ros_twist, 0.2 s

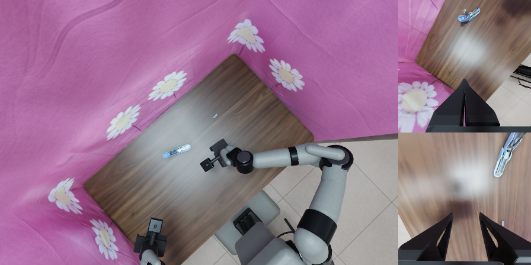R 374 -141 112, 4 18 -98, 99 -13 2, 54. L 340 231 277, 29 -20 -94, -81 -57 -12, 0. Camera 447 -86 1205, 5 -5 -100, -67 -75 0

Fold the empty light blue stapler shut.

right_twist: {linear: {x: 0.102, y: 0.078, z: -0.033}, angular: {x: 0.34, y: -0.03, z: -0.19}}
right_gripper: {position: 0.055}
left_twist: {linear: {x: 0.095, y: -0.038, z: -0.073}, angular: {x: -0.24, y: 0.01, z: -0.39}}
left_gripper: {position: 0.000}
